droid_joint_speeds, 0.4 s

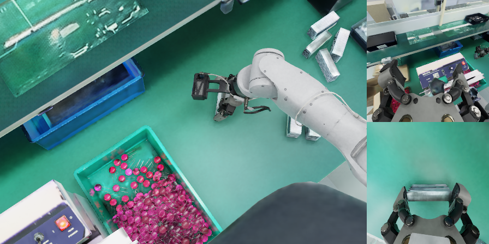R joints -61 -53 65 -73 -56 -35 56, 469 -295 21, 29 29 -91, 72 -70 0, 107. L joints 90 -55 -154 -122 1 -29 -80, 354 453 505, 90 -34 -26, -36 -93 -1, 121. Camera 199 25 1060, 25 -18 -95, -59 -81 0

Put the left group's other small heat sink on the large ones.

[-0.51, 0.26, 0.38, -0.81, 0.31, 0.74, 0.39, 0.34, 0.00, 0.00, 0.00, 0.00, 0.00, 0.00, 0.00, 0.00]
